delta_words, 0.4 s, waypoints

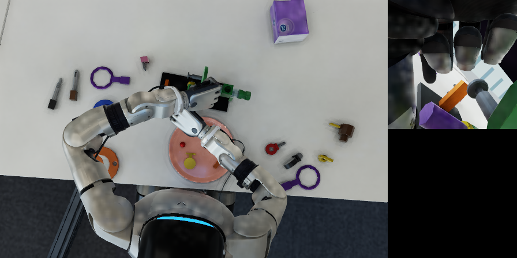R -34 864 164, -6 74 67, 88 36 -31, 38, tips -14 -72 126, -14 -123 125, -1 -82 78, 13 -84 74, 29 -88 66. L 23 768 207, 2 85 52, 98 8 -17, 8, tips 23 80 129, 20 101 128, 20 80 83, 32 82 74, 44 86 63. Camera 899, 0 99 12, 100 0 0

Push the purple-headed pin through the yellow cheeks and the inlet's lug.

R left 5 up 6 away 8 ccw 1 tipleft 1 open 3t501498500i500502500r500500500 L away 1 tipaway 0 close 8i500500500m500500500
